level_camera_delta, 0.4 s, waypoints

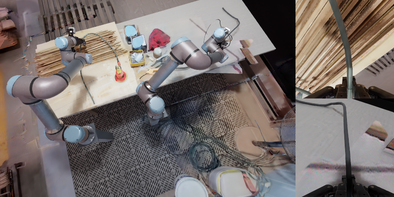R 686 1166 886, 49 81 33, 68 -11 -72, 11. L -566 1067 840, 8 75 66, -88 -25 39, 10. Camera 1247, 0 96 28, 100 0 0

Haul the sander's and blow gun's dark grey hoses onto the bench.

R510524538493497509490 L487539523467522513490
